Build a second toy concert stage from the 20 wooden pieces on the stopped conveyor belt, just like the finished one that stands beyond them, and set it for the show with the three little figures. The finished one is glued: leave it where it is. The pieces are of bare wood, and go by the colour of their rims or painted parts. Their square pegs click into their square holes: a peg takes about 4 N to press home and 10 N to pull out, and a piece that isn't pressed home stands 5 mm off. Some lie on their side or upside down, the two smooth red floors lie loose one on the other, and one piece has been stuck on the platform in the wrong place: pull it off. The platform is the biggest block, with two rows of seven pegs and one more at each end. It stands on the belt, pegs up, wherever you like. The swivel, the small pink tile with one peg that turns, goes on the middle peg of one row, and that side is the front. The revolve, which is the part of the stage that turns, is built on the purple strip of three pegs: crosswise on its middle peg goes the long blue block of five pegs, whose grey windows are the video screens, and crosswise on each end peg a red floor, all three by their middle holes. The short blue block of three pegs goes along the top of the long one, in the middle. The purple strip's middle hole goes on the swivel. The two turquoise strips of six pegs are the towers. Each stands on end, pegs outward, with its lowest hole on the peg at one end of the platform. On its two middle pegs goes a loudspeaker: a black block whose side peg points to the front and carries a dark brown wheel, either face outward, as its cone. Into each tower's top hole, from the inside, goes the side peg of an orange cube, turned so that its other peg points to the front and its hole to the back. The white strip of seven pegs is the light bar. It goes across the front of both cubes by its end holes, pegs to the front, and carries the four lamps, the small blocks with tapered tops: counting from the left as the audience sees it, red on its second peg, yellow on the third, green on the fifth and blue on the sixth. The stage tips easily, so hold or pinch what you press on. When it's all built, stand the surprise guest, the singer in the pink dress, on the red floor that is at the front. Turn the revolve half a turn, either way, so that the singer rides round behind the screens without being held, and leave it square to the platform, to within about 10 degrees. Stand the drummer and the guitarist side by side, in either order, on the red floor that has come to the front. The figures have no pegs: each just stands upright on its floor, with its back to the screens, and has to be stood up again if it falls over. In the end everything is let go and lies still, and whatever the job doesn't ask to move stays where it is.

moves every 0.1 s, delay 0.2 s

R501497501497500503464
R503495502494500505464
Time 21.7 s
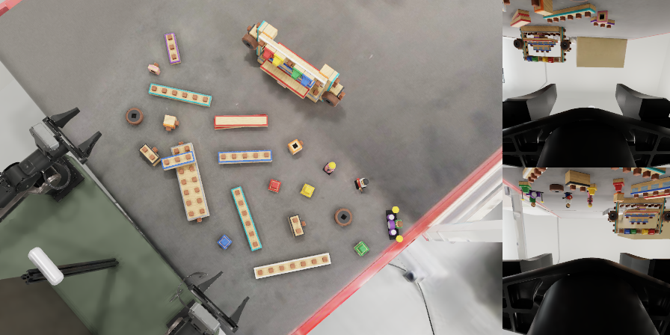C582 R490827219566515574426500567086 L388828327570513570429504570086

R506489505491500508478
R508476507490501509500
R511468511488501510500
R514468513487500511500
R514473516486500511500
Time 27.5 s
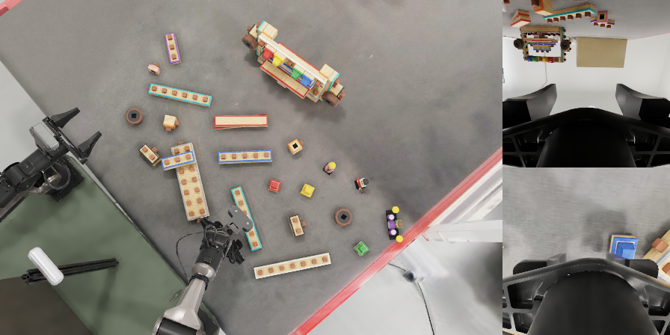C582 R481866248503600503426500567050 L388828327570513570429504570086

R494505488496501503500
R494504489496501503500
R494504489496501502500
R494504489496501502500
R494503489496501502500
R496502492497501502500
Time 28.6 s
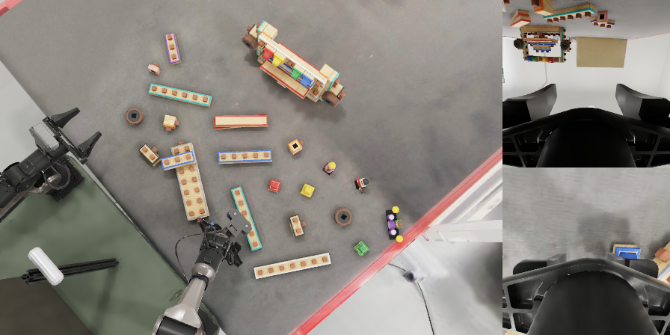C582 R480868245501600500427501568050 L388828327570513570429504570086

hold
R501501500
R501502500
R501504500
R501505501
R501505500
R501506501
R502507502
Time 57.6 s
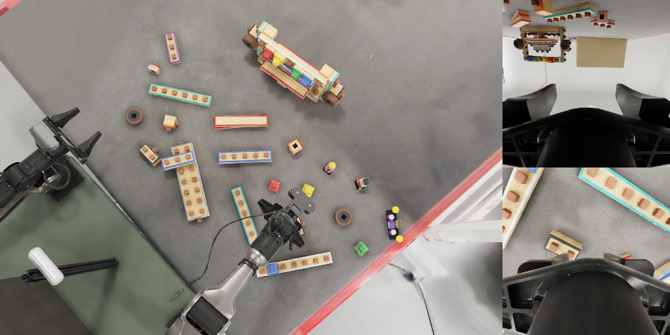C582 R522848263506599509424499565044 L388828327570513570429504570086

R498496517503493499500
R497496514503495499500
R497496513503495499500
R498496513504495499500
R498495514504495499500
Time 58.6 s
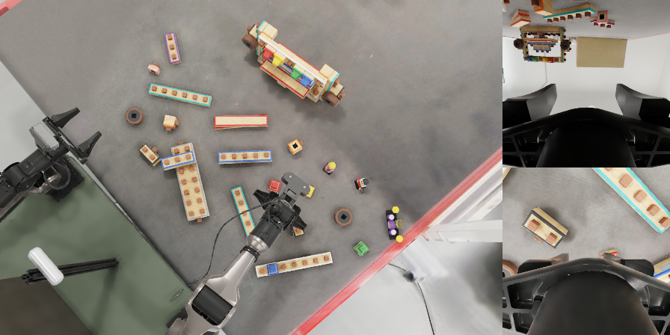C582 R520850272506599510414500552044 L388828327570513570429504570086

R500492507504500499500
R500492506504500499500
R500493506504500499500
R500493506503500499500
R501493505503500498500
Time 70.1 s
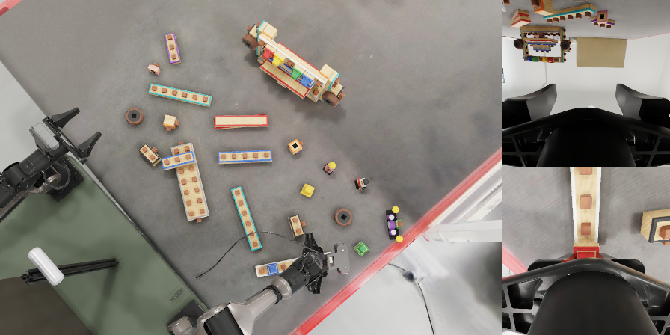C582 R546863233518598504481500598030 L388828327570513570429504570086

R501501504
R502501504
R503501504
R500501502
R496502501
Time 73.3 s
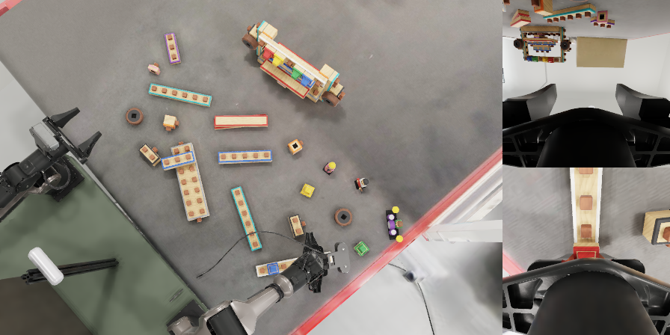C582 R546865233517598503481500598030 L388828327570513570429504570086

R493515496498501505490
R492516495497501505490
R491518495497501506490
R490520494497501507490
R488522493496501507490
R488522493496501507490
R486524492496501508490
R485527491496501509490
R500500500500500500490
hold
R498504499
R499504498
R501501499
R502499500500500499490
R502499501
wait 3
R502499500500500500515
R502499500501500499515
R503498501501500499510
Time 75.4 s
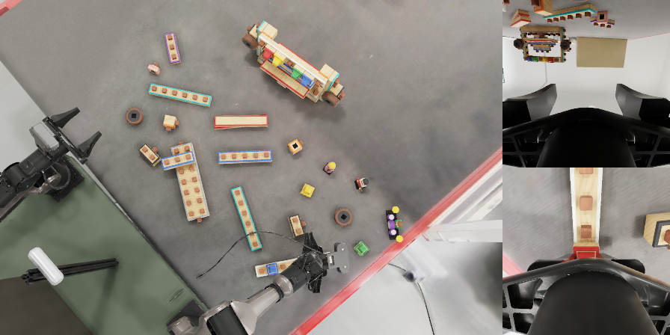C582 R546865232517599503481501598034 L388828327570513570429504570086

R506496503
R506487504502500497500
R505479505502500497500
R504466505502499497500
R504453506503499497500
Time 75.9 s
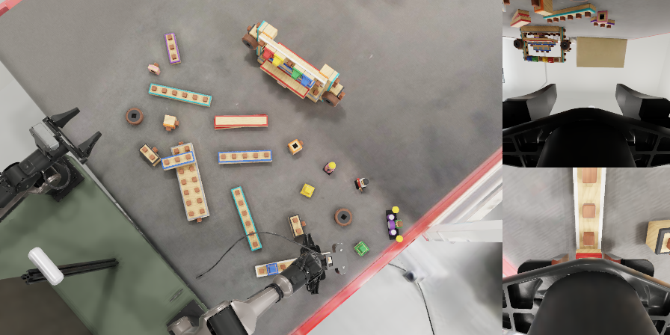C582 R544866231515599501481502598043 L388828327570513570429504570086

R506454520504492496500
R507461534505485495500
R507474531504486495500
R507481535505484495500
R507485540505481495500
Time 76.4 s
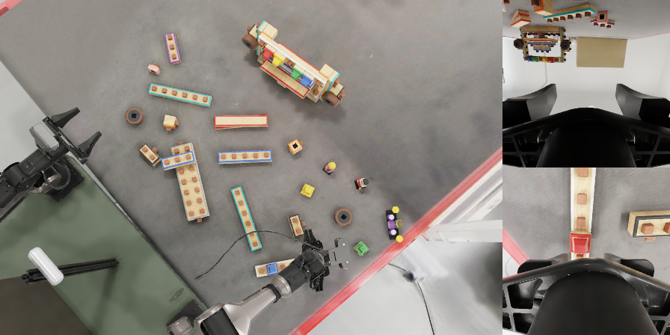C582 R545852238517598505471501596043 L388828327570513570429504570086

R507488533504485496500
R505489536504483495500
R504489542505481494500
R505489534505485495500
R503490539506484494500
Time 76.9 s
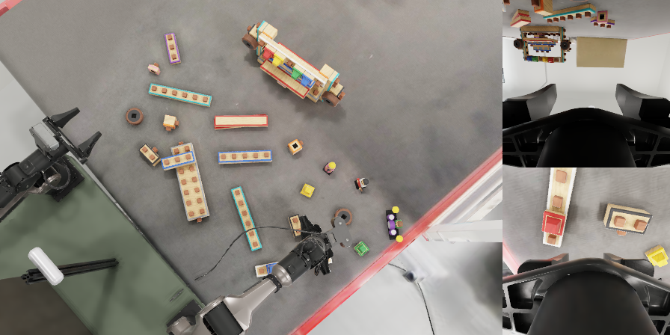C582 R546851249517598510450500587043 L388828327570513570429504570086

R503490542507482494500
R505489536507486494500
R504489536507486494500
R503489535507487494500
R504489534507488494500
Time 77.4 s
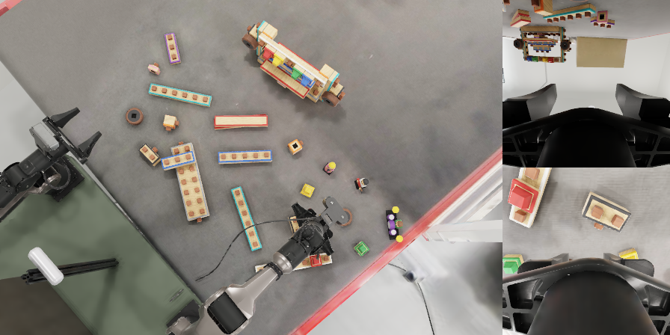C582 R544852261516597516433499574043 L388828327570513570429504570086

R503489531508489494500
R504488528508491494500
R505487525508493494500
R505486522507494495500
R505486521507495495500
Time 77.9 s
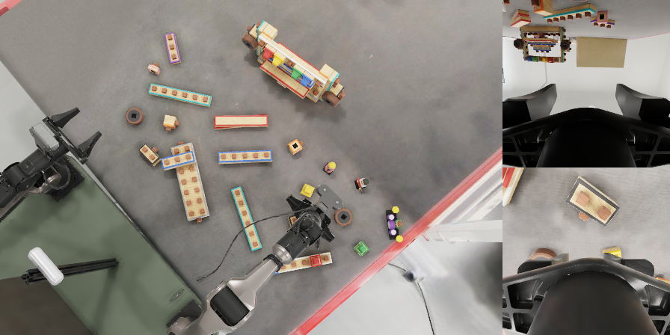C582 R543855268515597520423499563044 L388828327570513570429504570086

R505486521507495495500
R505486521507495495500
R505485520508496495500
R506484517508498495500
R507483515507499495500
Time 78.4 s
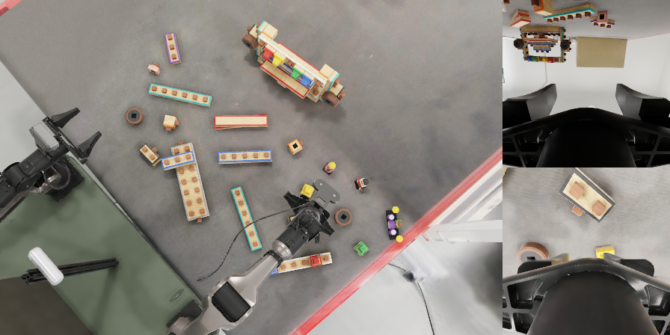C582 R542856272514597521418499558044 L388828327570513570429504570086

R507484513507500496500
R507484513507500496500
R507483512507500496500
R507483512507500496500
R506485510506500497500
R504488507504500497500
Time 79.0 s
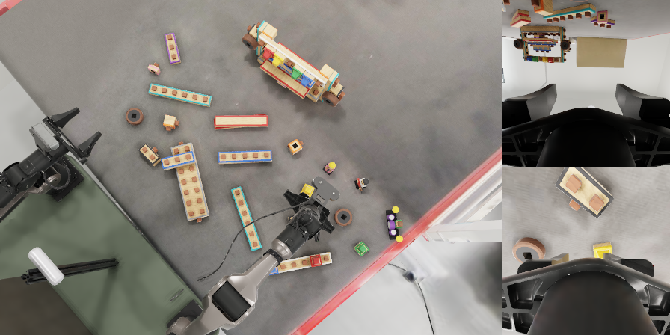C582 R543855274516596524418499557044 L388828327570513570429504570086

R502492504
R501494502
R501496501
R500497500
hold
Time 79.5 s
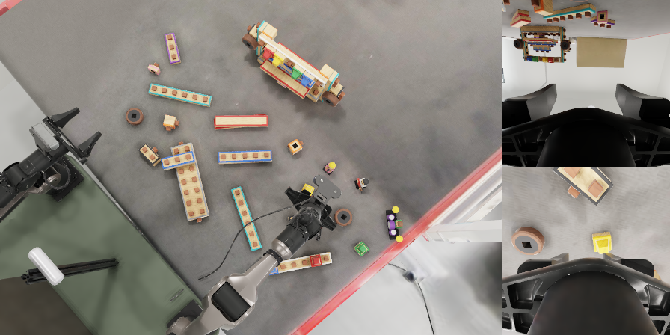C582 R544853276517595527418499557044 L388828327570513570429504570086

hold
hold
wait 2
R498502505500497500506
R496504511500494499505
R492513519501490498500
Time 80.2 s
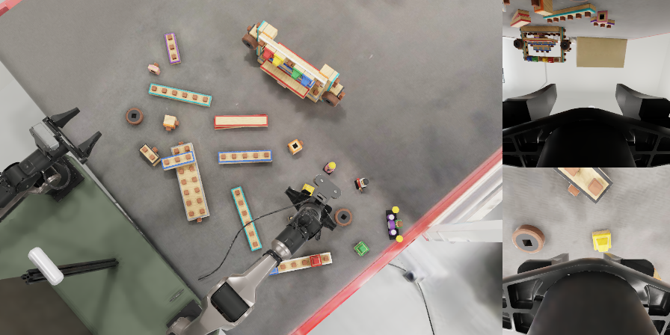C582 R544852276518594528418499557046 L388828327570513570429504570086

R490522523501487498500
R492522517500490500500
R495527510499494501500
R497529507499497501500
R499528505
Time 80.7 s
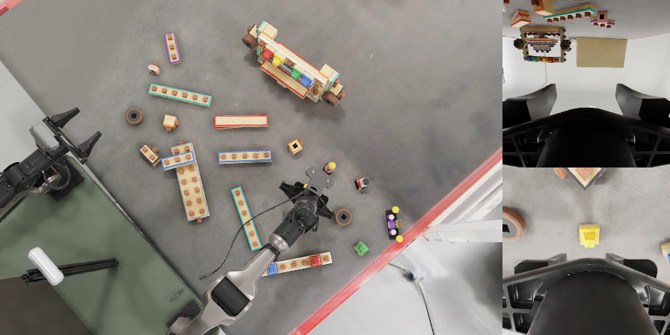C582 R541855283517593532411501545048 L388828327570513570429504570086

R499522503
R499519502
R499518502
R499518501
R498518501
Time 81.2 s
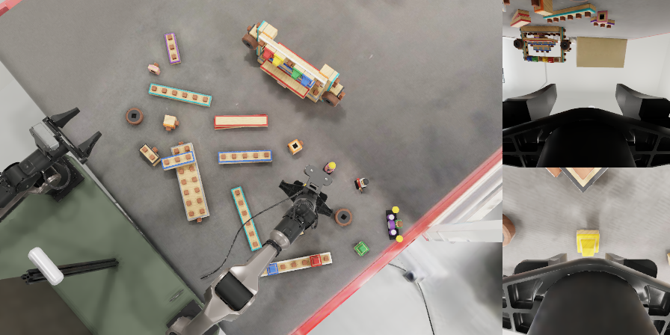C582 R542862285517593532411501545048 L388828327570513570429504570086

R498518500
R499517501
R499517500
R498514500
R498511499
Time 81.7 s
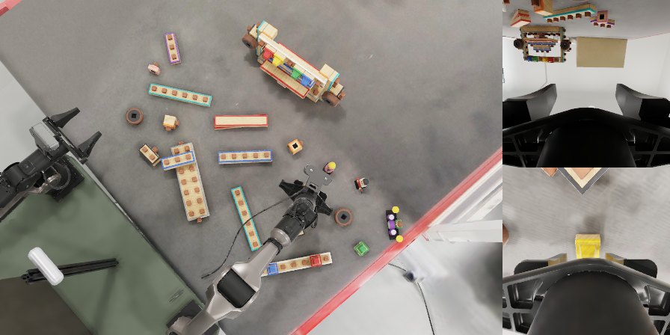C582 R542866286517593532411501545048 L388828327570513570429504570086

R498509499
R498508499
R498508499
R498508499
R498506499
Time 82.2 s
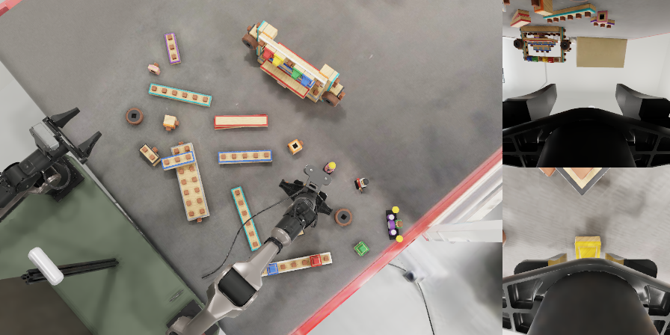C582 R542867286517593532411501545048 L388828327570513570429504570086

R498504499
R499502499
hold
hold
hold
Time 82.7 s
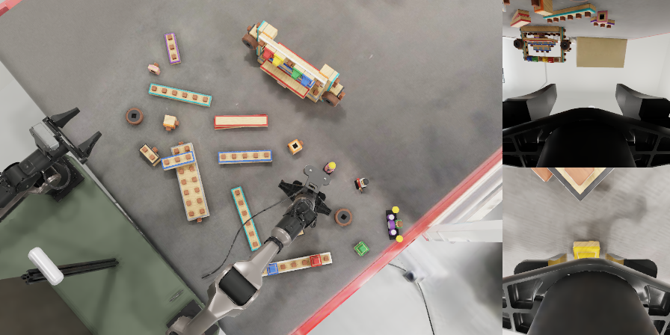C582 R542869285516594532410500544048 L388828327570513570429504570086

R500500500500500500469
R500500500500500500469
R500500500500500500482
R500500500500500500488
R500500500500500500488
R500500500500500500488
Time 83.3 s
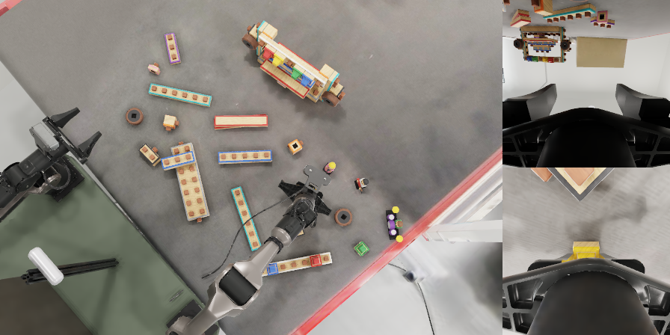C582 R542869285516594532410500544030 L388828327570513570429504570086

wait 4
R500492499
R500483499
R502470494500503500490
R504457490500505500490
R507445479501512499490
R509440467501517499490
R511444456500522499490
R510451449500525500490
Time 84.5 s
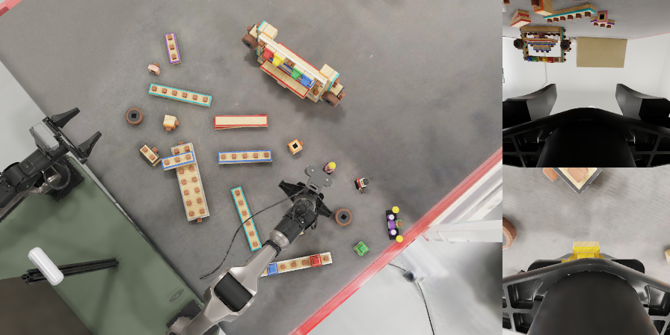C582 R542854282518593531415500552030 L388828327570513570429504570086

R507466448499525500490
R505476449499524500490
R504485461498518500490
R503493460498518500490
R502499456498520500490
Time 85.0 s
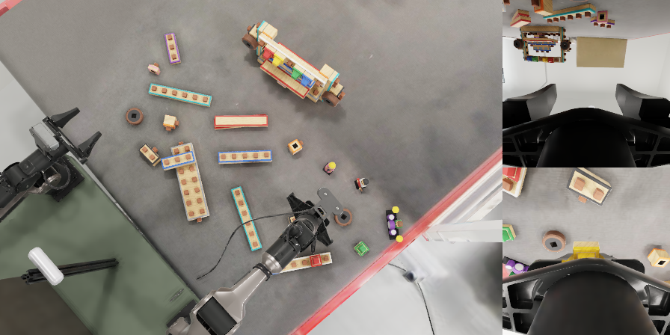C582 R544839264527593524435499576030 L388828327570513570429504570086

R503502463499516500490
R503507464499516498490
R502512463499516498490
R502514464499516498490
R501519464499516498490
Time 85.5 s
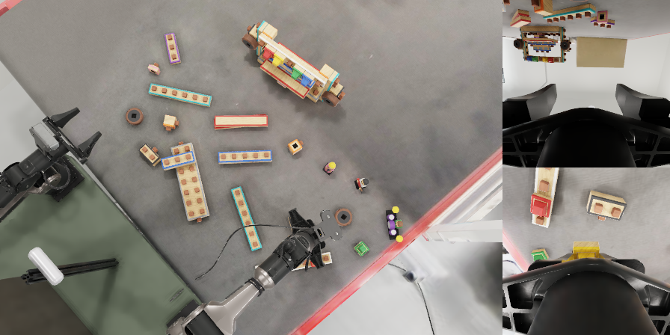C582 R541841250530594517453499588030 L388828327570513570429504570086

R500524465499515498490
R499526465499515499490
R501520474498511499490
R501518480498508499490
R501518483498506499490
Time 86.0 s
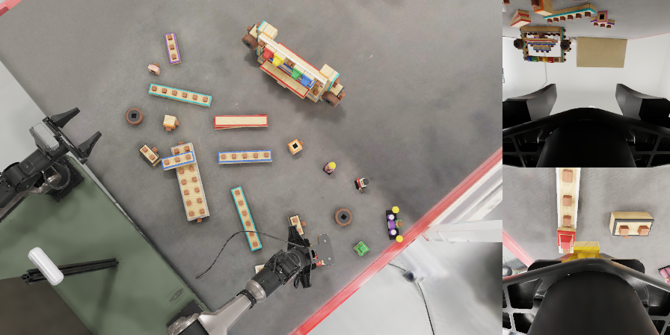C582 R538849237533594511473498596030 L388828327570513570429504570086

R501520483498505499490
R501518484497505499490
R503513488497503499490
R503511491497502499490
R503512492
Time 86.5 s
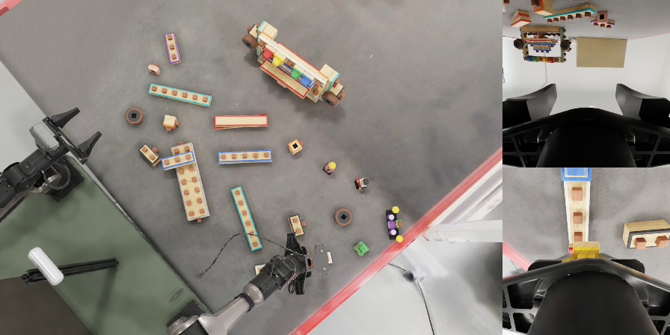C582 R537855233534594509480498598030 L388828327570513570429504570086

R503513492
R503514492497501501490
R503515492497501501490
R503517492496501501490
R502516493496500501490
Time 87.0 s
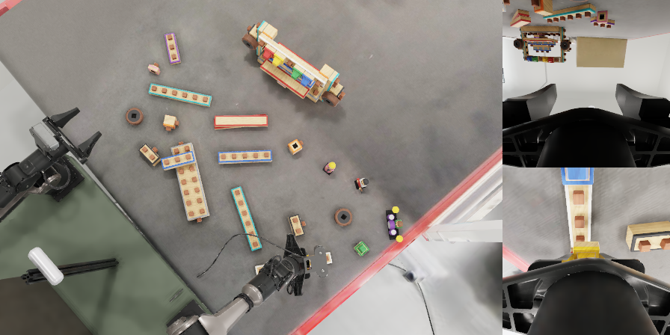C582 R537857233535593510481497598030 L388828327570513570429504570086

R502513493496500501490
R502510494496499501490
R503510494496500501490
R503510493496500501490
R503510493496500501490
